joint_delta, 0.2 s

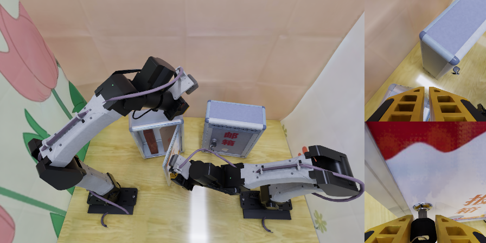R joints 85 74 33 7 14 7, 69 53 136, 30 79 -53, 94 -35 2, 20. L joints -51 83 103 -66 3 3, 224 17 350, 39 -57 -72, -82 -57 0, 3. Camera -163 1 873, 53 3 -85, 3 -100 -2

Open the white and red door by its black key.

R470463469502399444495 L500500500500500500499
